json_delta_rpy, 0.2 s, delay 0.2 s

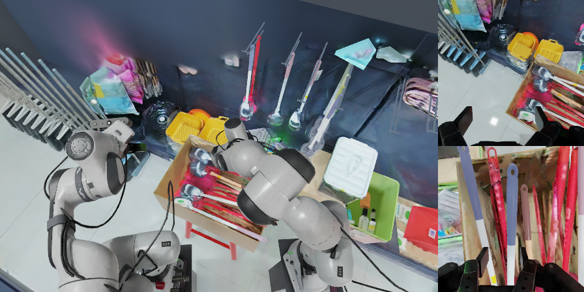R 430 -101 783, -10 -22 -97, -82 57 -5, 48. L 350 364 1145, 48 -1 -88, 3 -100 3, 88. Camera -154 39 1988, 51 0 -86, -5 -100 -2

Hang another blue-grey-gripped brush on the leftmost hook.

{}
